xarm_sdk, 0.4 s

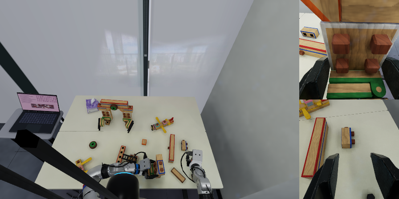R 270 -348 151, 82 -12 -56, -15 -99 -1, 41. L 201 -135 151, 9 -94 -34, -100 -9 0, 64. Camera -62 -68 1000, 68 -4 -73, -3 -100 2
right.set_servo_cartesian([269.8, -348.4, 151.3, -179.0, -56.2, -9.7])
right.set_gripper_position(429)
left.set_servo_cartesian([201.2, -134.7, 151.2, -179.5, -70.0, -85.0])
left.set_gripper_position(662)

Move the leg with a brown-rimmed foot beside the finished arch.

right.set_servo_cartesian([269.8, -348.4, 151.2, -179.0, -56.2, -9.7])
right.set_gripper_position(427)
left.set_servo_cartesian([250.9, -93.9, 183.9, -173.4, -69.9, -78.7])
left.set_gripper_position(234)
